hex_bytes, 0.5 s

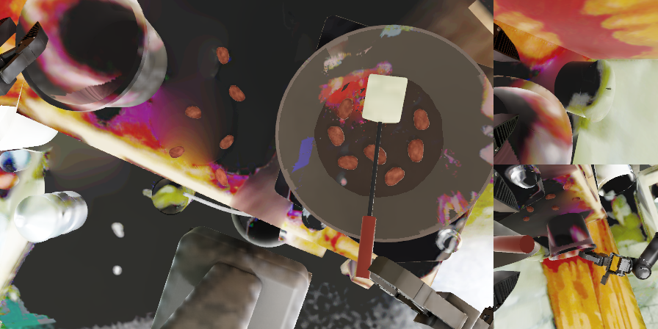R 87 581 -163, -82 14 55, 4 -95 31, 65. L -506 628 224, 23 57 79, 97 -10 -21, 60. Camera 801, -16 99 -3, 99 16 0

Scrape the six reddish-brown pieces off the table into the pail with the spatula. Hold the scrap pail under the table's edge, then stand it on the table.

7FE7F68497F88048065AF7D37EF8338018047FF680
